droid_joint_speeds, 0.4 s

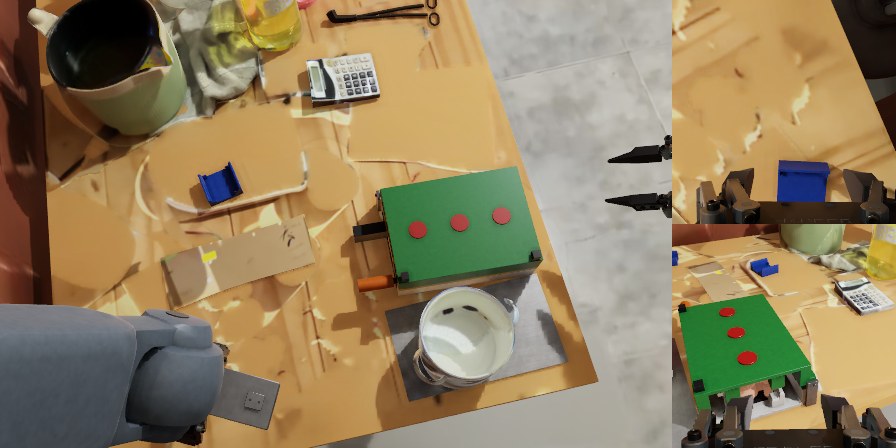R joints -117 -30 51 75 85 25 -67, 493 -288 133, 14 84 -53, 99 -17 0, 51. L joints 84 76 -45 -143 -79 25 17, 230 211 67, 4 15 -99, -98 22 -1, 69. Camera 158 -8 868, 35 8 -93, 3 -100 -7

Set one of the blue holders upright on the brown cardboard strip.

[0.00, 0.00, 0.00, 0.00, 0.00, 0.00, 0.00, 0.50, 0.00, 0.01, 0.04, -0.02, 0.09, -0.01, 0.01, 0.32]
